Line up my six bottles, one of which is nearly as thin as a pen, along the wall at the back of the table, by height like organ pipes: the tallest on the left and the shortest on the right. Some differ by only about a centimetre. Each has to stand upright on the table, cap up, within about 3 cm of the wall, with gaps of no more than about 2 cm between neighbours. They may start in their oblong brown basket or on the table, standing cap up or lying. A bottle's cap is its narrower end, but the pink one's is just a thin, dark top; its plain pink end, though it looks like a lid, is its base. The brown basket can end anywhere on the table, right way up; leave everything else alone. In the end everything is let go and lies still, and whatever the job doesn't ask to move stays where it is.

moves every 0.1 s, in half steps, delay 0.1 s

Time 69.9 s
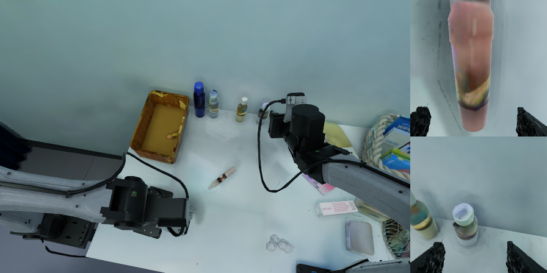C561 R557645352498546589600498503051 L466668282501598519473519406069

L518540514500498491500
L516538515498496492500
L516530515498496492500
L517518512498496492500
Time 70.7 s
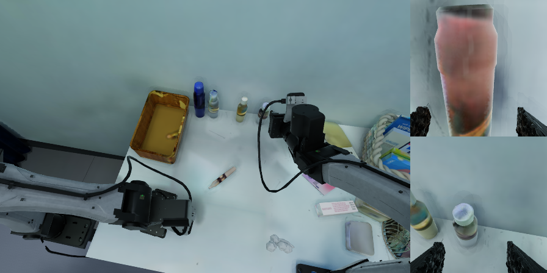C561 R557645352498546589600498503051 L468677283504598519473520406069

L506520513
L508514512
L507508510
L507504510
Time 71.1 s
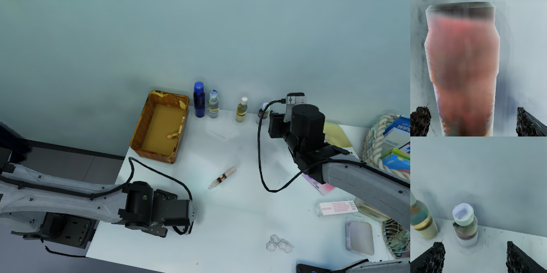C561 R557645352498546589600498503051 L468680284504598519473520406069

L504502509
L502502508
L501502506
hold
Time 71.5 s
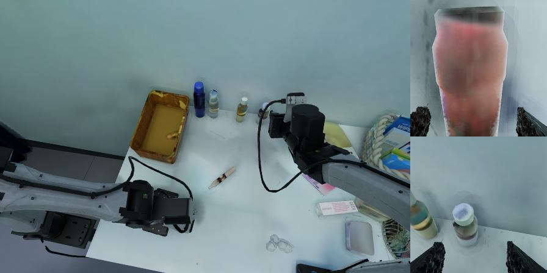C561 R557645352498546589600498503051 L469680284505598519474520405069

hold
hold
hold
hold
L498500501500500500460
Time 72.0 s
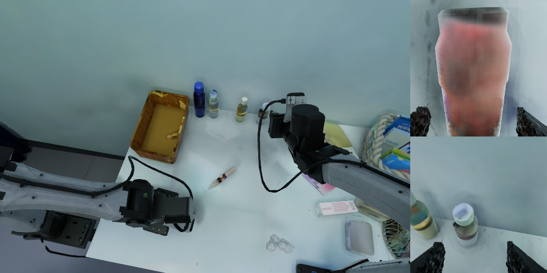C561 R557645352498546589600498503051 L469680285505598519475520405069

L498500501500500500460
L500500500500500500460
L501498502500500500464
L501498502500500500464
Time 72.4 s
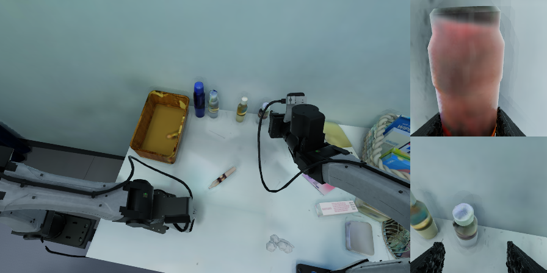C561 R557645352498546589600498503051 L469680284505598519475519405036

L501498502500500500464
L501488502504498498490
L500478504505496496490
L505468511509490487490
L513458518513484476490
L523446534520476466490
L534434548525470455490
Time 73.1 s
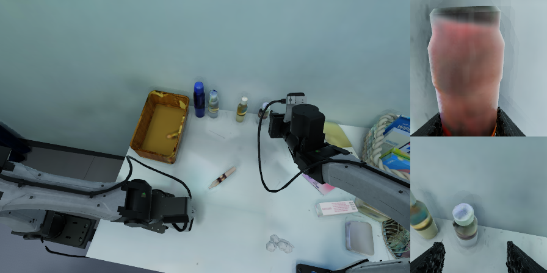C561 R557645352498546589600498503051 L468680285506598520477521405036

L538438542522474458490
L531448534518480467490
L526458523512486479490
L519466517509490482490
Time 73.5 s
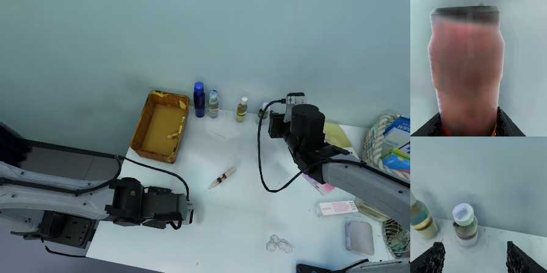C561 R557645352498546589600498503051 L470676289515595527488528405036

L518466516508492485490
L518468514508494485490
L513476509506496490490
L509486505504498494490
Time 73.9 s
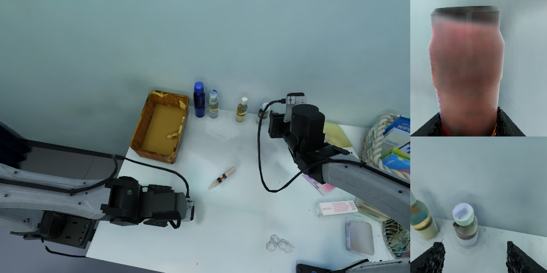C561 R557646352498546589600498503051 L472673290519593530493532406036

L504496500
L504498498
L504498498
L504498498
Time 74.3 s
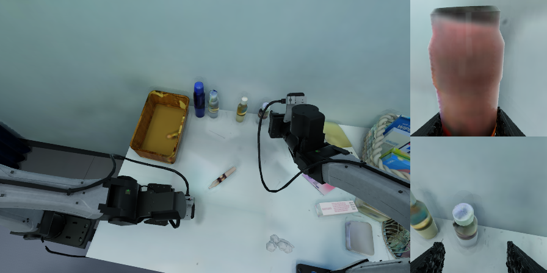C561 R557646352498546589600498503051 L472672291520593532494534406036

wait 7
L514482516504494489490
L527464534508486481490
L539454555516478468490
L547450571521472459490
L555454578523468456490
L554460581522466454490
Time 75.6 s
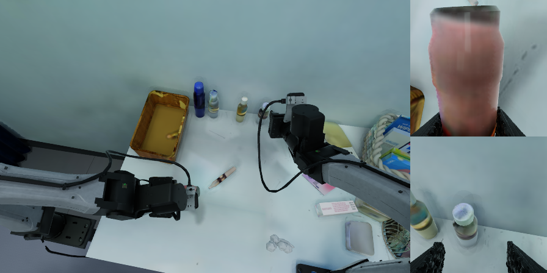C561 R557646352498546589600498503051 L477667298529587539506539408036

L552470582522466454490
L553476583524464453490
L553486583523464456490
L554496585522466458490
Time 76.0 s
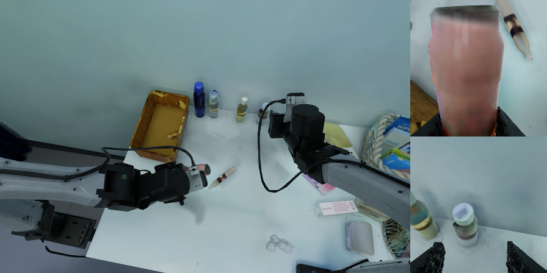C561 R557646352498546589600498503051 L486658309542574553530544415036

L538510566518474472490
L539506568517474470490
L545498572517474465490
L542500564514476469490
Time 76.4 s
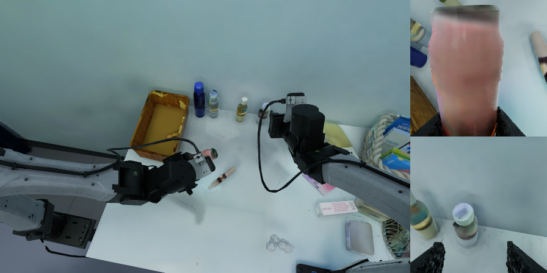C561 R557646352498546589600498503051 L492657319545562564546545424036

L545496572515474466490
L554484576517474461490
L555480574517476461490
L553482579519476460490
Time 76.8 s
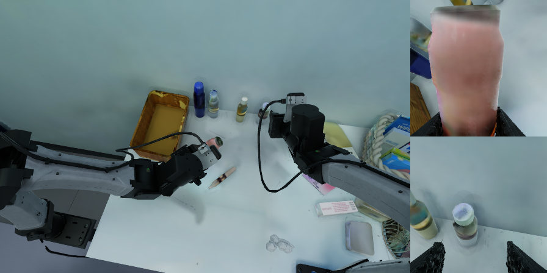C561 R557646352498546589600498503051 L498658328545552572559544432036

L550484583519476460490
L548486579518478463490
L546488584518478463490
L546488587518478463490
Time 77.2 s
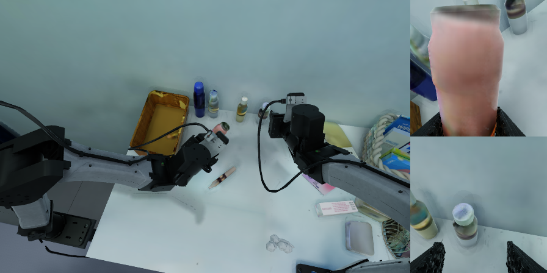C561 R557646352498546589600498503051 L505656340544540580572538442036

L545490585518478463490
L541496587518478463490
L537500587519478465490
L534504586517480465490
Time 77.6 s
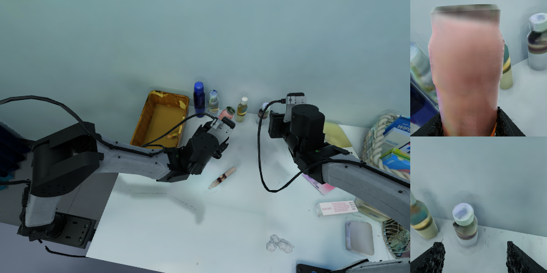C561 R557646352498546589600498503051 L512654352541526587583529452036

L530508587517480465490
L527512589517480465490
L525514586518480467490
L517524574516480468490
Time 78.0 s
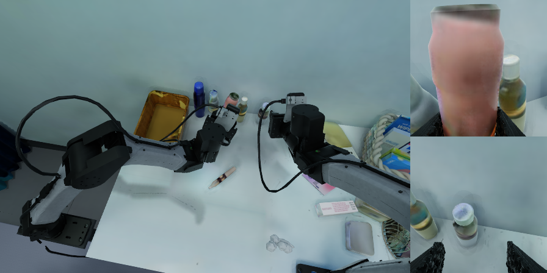C561 R557646352498546589600498503051 L518653366535513593591518463036

L510530559515482471490
L506534546514484473490
L500534533510488480490
L498538523507492488490
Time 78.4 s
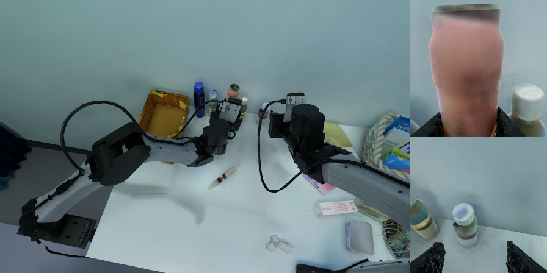C561 R557646352498546589600498503051 L521654375528502596596507472036

L494540516504496494490
L496542511
L495548509
L497552508
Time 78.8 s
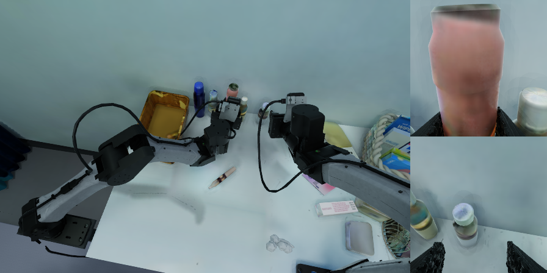C561 R557646352498546589600498503051 L520655377526499597597504474036

L498556510
L498554510
L495546509
L496540506
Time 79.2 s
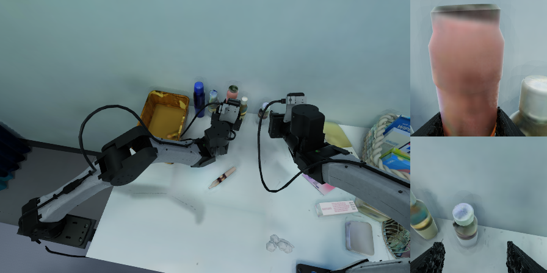C561 R557646352498546589600498503051 L521659378526499597597504475036

L496534506
L497534504
L497534504
L497534504
L497532504
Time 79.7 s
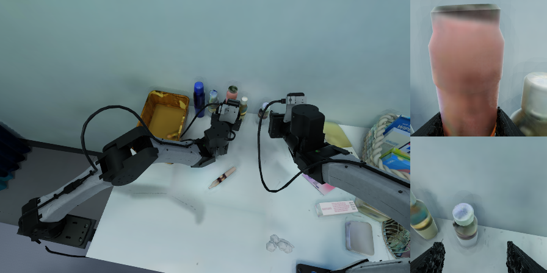C561 R557646352498546589600498503051 L520660378525499597597503475036

L497524504
L501506502
L503492501
L504490498
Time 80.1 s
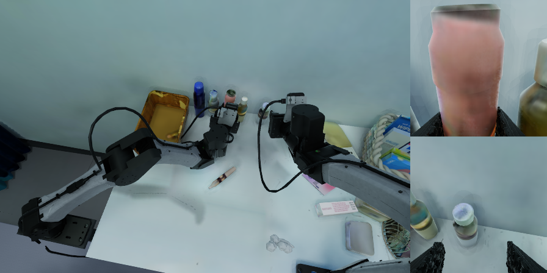C561 R557646352498546589600498503051 L519664379525499597597504475036

L504494498
L504496498
L504498498
L504498498
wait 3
L502498499500502500514
L502498499500502500506
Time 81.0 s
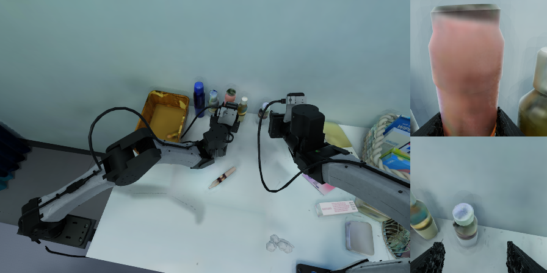C561 R557646352498546589600498503051 L519663379525499597597503475036

L502498499500502500505
hold
hold
hold
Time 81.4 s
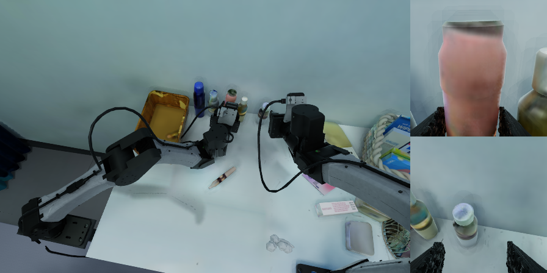C561 R557646352498546589600498503051 L520663379525498597597503475042

hold
L506478488498502505500
L513456476495504509500
R496502497497494495500 L510426475495504509500
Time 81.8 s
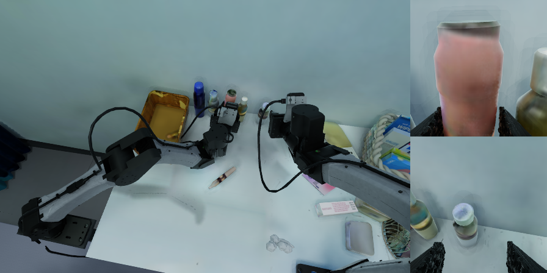C561 R557646352498546589600498503051 L520663379526499597597503475042

R490504494494486487500 L506398480497502508500
R489504490493482486500 L507394481
R479508483490472478500 L507412481498502505500
R472508478485464474500 L503440483496502511500
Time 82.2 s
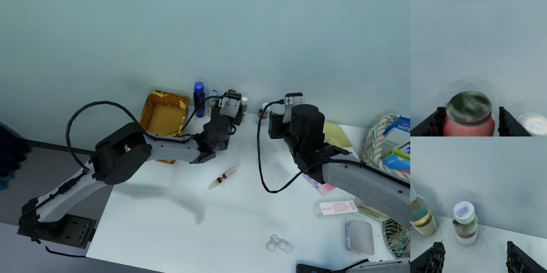C561 R556646352497547588600494507051 L521648378526497596597502474042

R465508472483458468500 L497458479493498512500
R461504470482454467500 L493458477490494511500
R460504466482452467500 L479452470490488507500
R462504463482450467500 L467450463490484502500
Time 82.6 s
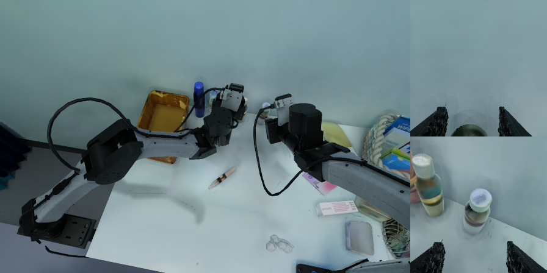C561 R552649350489555583595481525051 L521640377527498596596503474042

R466502461483452468500 L439454460488476499500
R469502462484454470500 L418462462488472497500
R472498465486460476500 L416470467489472496500
R475496465486464480500 L407480476492472497509
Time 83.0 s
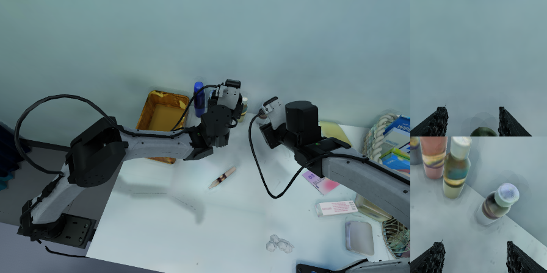C561 R548650347482563576584470545051 L515632372520501598598501480042

R477498466486466480500 L399490483494472496509
R477498466486466480500 L391498485495472498506
R481498469489472485500 L409492490497476495500
R481502469486472484500 L409488499500478491500
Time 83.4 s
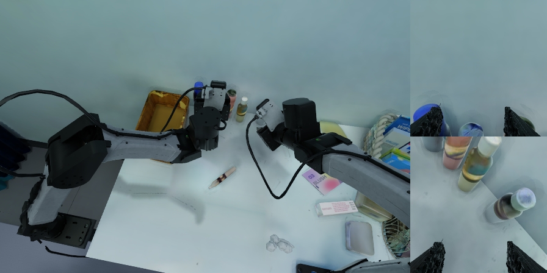C561 R545650344478568570574465557051 L503632369512504599599502488050

R482506467486472484500 L400488512503480492500
R479506466485468483500 L386496521504478494500
R483510468486474484500 L403494519504482494500
R482514467483472484500 L409492523505484496500
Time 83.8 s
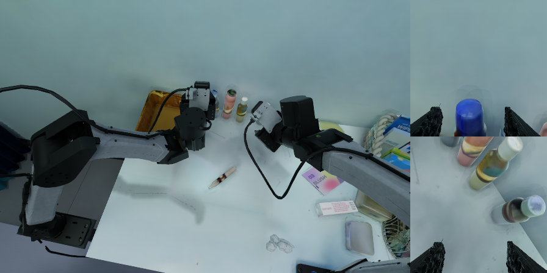C561 R543650342476572565564461566051 L491633370505504600600501494051

R481516465483472482500 L411494522506488499500
R480518463480468481500 L403498528505490502500
R486518465482474484500 L423494523505494502500
R485520463482472484500 L428488525505498502500
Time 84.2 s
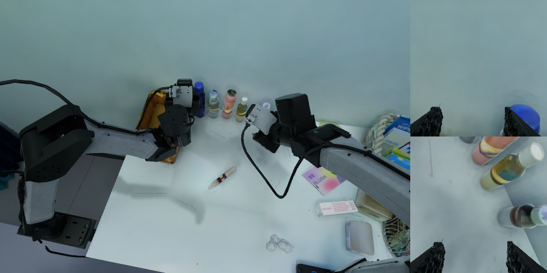C561 R540650340475576560553459574051 L477635375499502600600502501051

R483522459481472483500 L430482524507500501500
R479520457480468481500 L419484530506502504500
R484518461482474484500 L434484525
R481520456480468481500 L460484510
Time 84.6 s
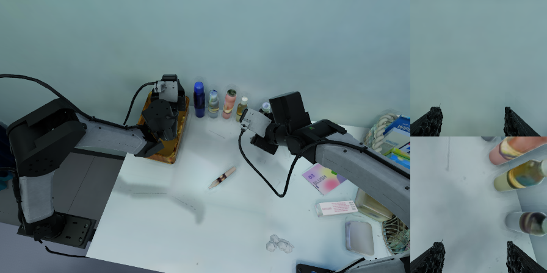C561 R537651338475580554541458581051 L466635381497500600600504503051

R478522449475464476500 L488484494
R470524441474456473500 L498488487
R469526435472452469500 L497492488
R472528427471452467500 L497492488
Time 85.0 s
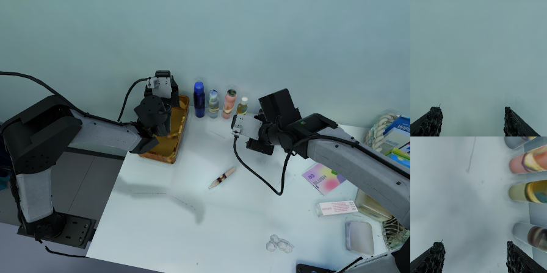C561 R532652335475585546523459588051 L463634383497499600600504503051

R474530426470452465500 L498492490
R474530422470452465500 L499494494
R477530423471454463500 L502500495
R478530422472454460500 L503504496
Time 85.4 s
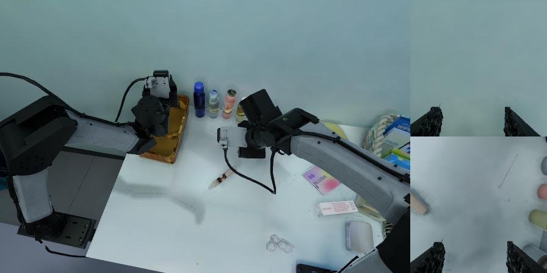C561 R524654328477591533496465594051 L462633382498499600600503502051

R478530420474454459500 L501504497
R478530420474454459500
R482528420474456459500
R500522434477468466500
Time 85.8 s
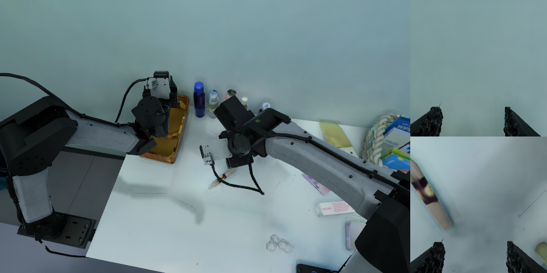C561 R514656321483596523470473591051 L462633382498499600600504502051

R507522439478472468500
R511518444481476469500
R506518448481476469500
R506518448482478471500
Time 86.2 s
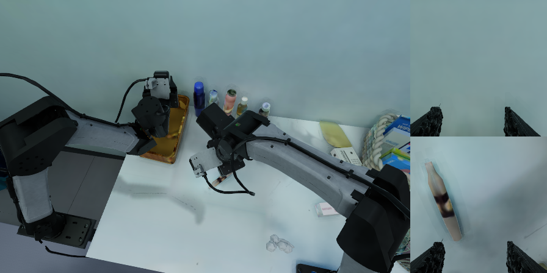C561 R509658315489598518455479587051 L462633382498499600600504502051

R519516456482486475500
R525514459482486475500
R527512463484486475500
R522514463484484475500
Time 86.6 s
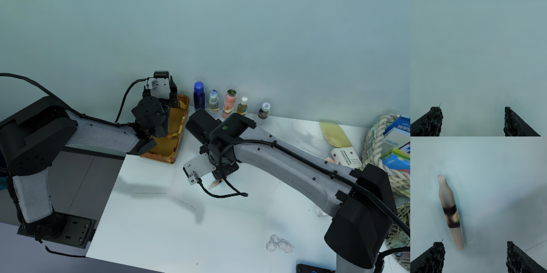C561 R505659313493599514447484583051 L462633382498499600600504502051

R521516459483482473500
R522516458483482473500
R525514459484484475500
R531510463484488476500
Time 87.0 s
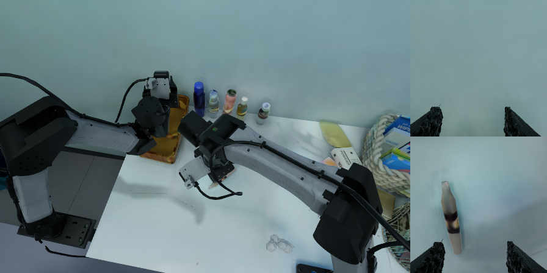C561 R503661311497599513440488579051 L462633382498499600600504502051

R534508469485492478500
R535506472486494480500
R535508472487496482500
R535508472485498483500
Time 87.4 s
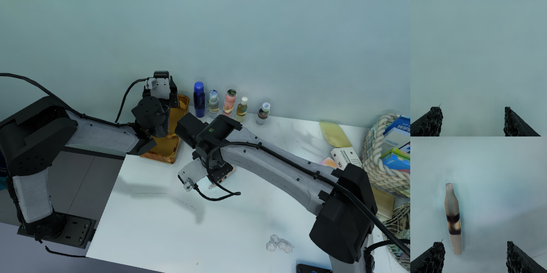C561 R502661310498599512438489578051 L462633382498499600600504502051

R535508472485498483500
R532508474486498484500
R527506478490498487500
R521502483493500490500
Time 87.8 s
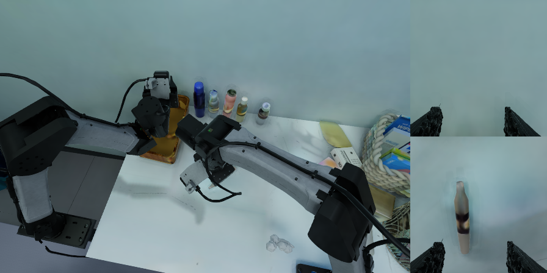C561 R505662308502600509437495577051 L462633382498499600600504502051

R515500489495500494500
R508500494
hold
hold
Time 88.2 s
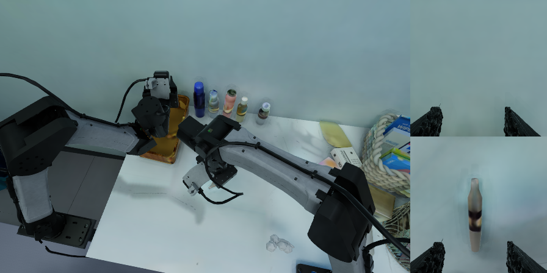C561 R507662307506600506436499577051 L462633382498499600600504502051

hold
R497500504
hold
R503526505
R505550506
R505552506
R505562506
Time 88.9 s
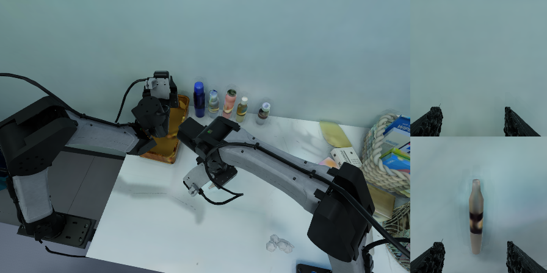C561 R507664306507600505436500577051 L462633382498499600600504502051

R498558510
R499558512504500505500
R499554512504502505500
R499548512504502505500
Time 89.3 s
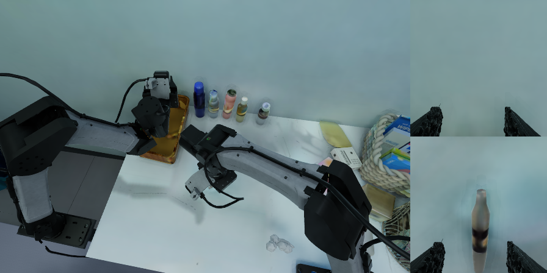C561 R508671306508600505435501576051 L462633382498499600600504502051

R499536512504502505500
R501532511
R502530510
R504534509
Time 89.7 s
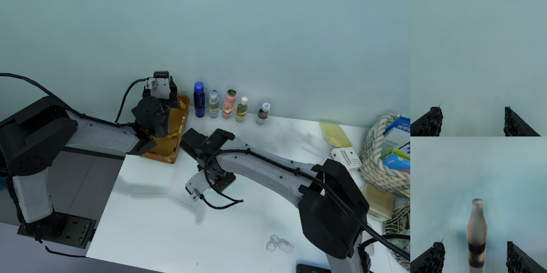C561 R508675306507600506435500576051 L462633382498499600600504502051

R505536506
R505536506
R505530506
R505522506
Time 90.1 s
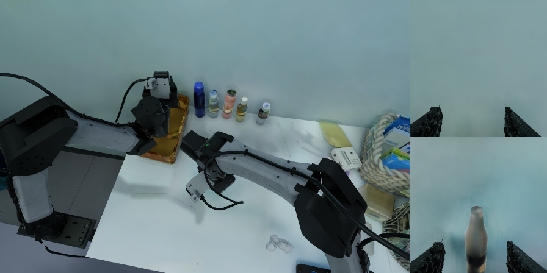C561 R507678306507600506435500576051 L462633382498499600600504502051

R505518506
R507516506
R507516506
R507516506
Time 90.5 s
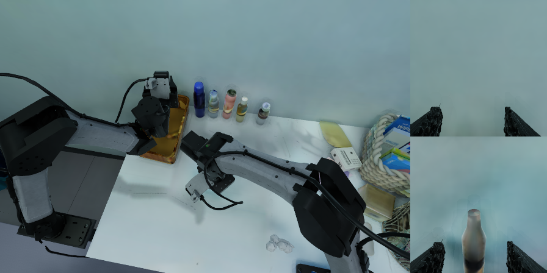C561 R507679307506600506435499576051 L462633382498499600600504502051

R507512506
R503508505
R500504504
hold
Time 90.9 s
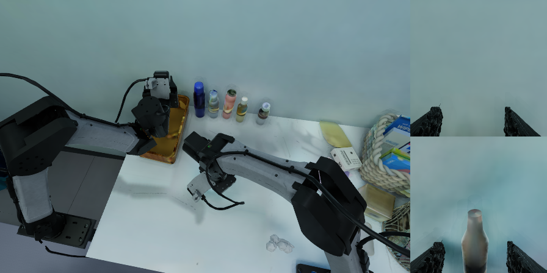C561 R508680307506600506436499577051 L462633382498499600600504502051

hold
R498500501500500500460
R498500501500500500460
R502500499500500500467
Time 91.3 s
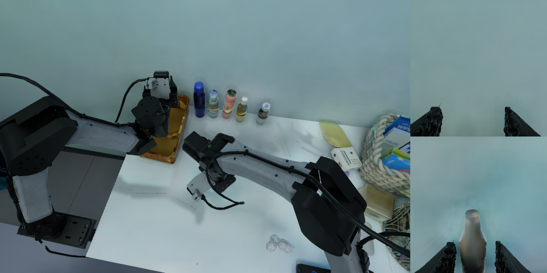C561 R508680307506600507436498577026 L462633382498499600600504502051

R502500499500500500484
R501500497500500500484
R502500499500500500484
R501492497
R501482497501504502490
R502482499503506505490
R502480499504510509490
R503476501507514510490
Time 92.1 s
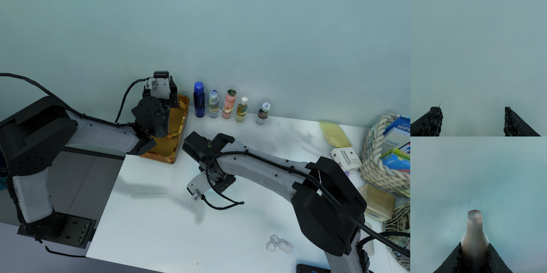C561 R508680308505600507436498577017 L462633382498499600600504502051

R504474503508516512490
R504472505509518514490
R505468506510520517490
R507464510512524521490
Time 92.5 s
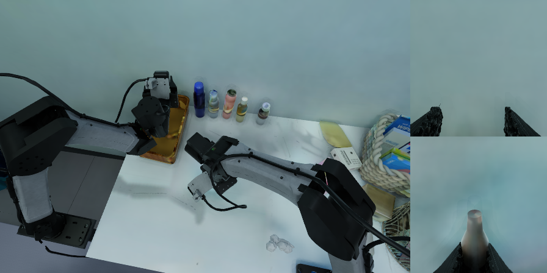C561 R509680308502599510440493580017 L462633382498499600600504502051

R506458513513524523490
R501452517518528529490
R497446521521530534490
R498436532528536540490
